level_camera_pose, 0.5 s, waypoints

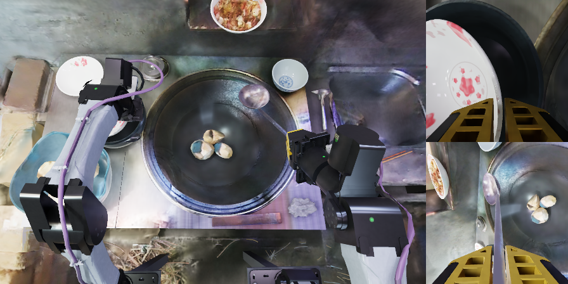R 189 517 188, -19 66 72, 16 75 -64, 8. L -247 686 337, -18 92 34, 98 19 1, 6. Camera 789, 2 94 33, 100 -2 0
R547629297481566572516575436008 L438671334482592534598519501006

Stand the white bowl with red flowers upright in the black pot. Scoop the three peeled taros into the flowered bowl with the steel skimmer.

R547629297481566572516575436000 L439674335484593533599517501000
